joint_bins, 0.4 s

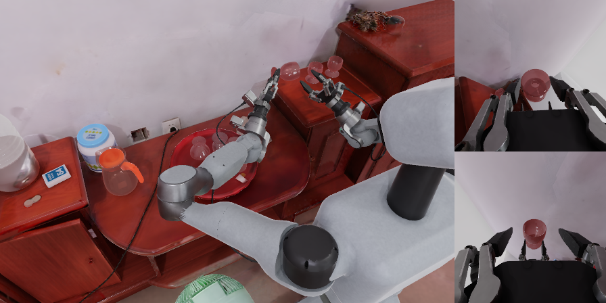R joints -162 -25 93 98 166 22 -62, 605 -212 347, 77 46 45, 52 -3 -86, 93. L joints 165 59 -106 -88 -156 -27 39, 640 -101 364, 61 -70 38, -51 2 86, 59. Camera -151 453 1053, 59 -27 -76, -42 -91 0

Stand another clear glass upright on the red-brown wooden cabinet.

127 125 131 128 128 130 131 238 128 128 128 128 128 128 128 106
